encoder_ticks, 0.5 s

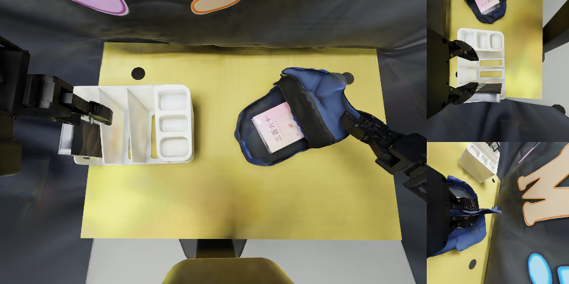R joints 60 -26 -36 -135 -38 20 29, 287 -330 272, 77 41 -49, 39 -91 -15, 10. L joints -88 83 -100 -124 -25 -46 -69, 279 294 285, -1 -2 -100, 1 100 -2, 66. Camera 159 19 700, 15 -2 -99, -1 -100 2
2736,1747,1633,507,1612,2275,2382,10,1045,2991,907,637,1765,1521,1258,66

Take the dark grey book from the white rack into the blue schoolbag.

2736,1747,1633,507,1612,2275,2382,4,1037,3020,913,679,1744,1448,1283,65
